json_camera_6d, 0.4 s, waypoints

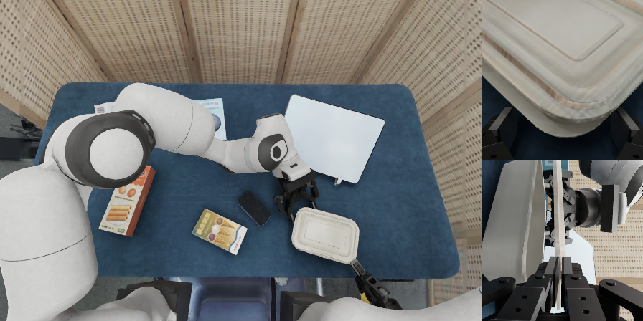R 319 296 717, -50 -81 30, 3 -37 -93, 3. L 194 168 819, 36 89 29, -89 42 -18, 69. Camera 847, 1 -38 -93
{"right": {"position": [0.319, 0.296, 0.717], "rotation": [-0.863, 0.461, -0.207, 0.026, -0.367, -0.930], "gripper": 0.003}, "left": {"position": [0.194, 0.168, 0.819], "rotation": [0.283, 0.196, -0.939, -0.890, 0.418, -0.180], "gripper": 0.069}}

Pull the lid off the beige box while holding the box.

{"right": {"position": [0.322, 0.294, 0.709], "rotation": [-0.863, 0.462, -0.205, 0.024, -0.367, -0.930], "gripper": 0.000}, "left": {"position": [0.189, 0.164, 0.821], "rotation": [0.280, 0.206, -0.938, -0.894, 0.411, -0.176], "gripper": 0.069}}
